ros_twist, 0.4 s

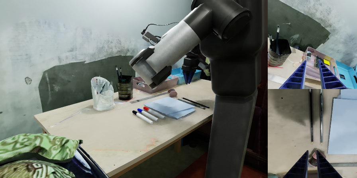R 222 -178 110, 0 0 -100, 31 95 0, 19. L 416 -42 273, 88 -35 -32, -13 -82 56, 30. Camera -187 873 435, 58 -75 -32, -80 -60 -1

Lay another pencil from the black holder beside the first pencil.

finished: true
